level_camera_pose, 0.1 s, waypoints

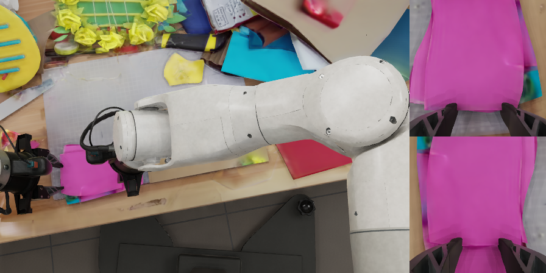R -173 866 142, -36 93 -4, -13 0 99, 35. L -310 866 119, 37 93 3, 9 0 -100, 40. Camera 893, -1 97 23, 100 1 0
R457716285464593496487500599035 L422716280537593503509500400040

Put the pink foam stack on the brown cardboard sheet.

R456716285463593495486500599035 L423716280538593503509500400039
